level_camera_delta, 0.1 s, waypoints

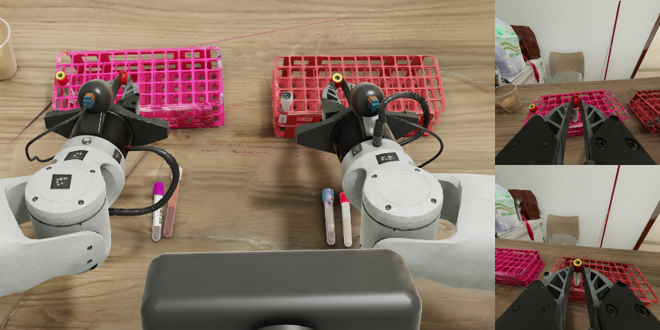R 130 699 487, -14 37 92, 99 -1 15, 15. L -154 705 493, 7 37 93, 100 0 -7, 14. Camera 852, 1 89 46, 100 -2 0

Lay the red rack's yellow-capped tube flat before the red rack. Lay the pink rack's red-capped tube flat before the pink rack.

R513482470466504496485 L497481469465497501494
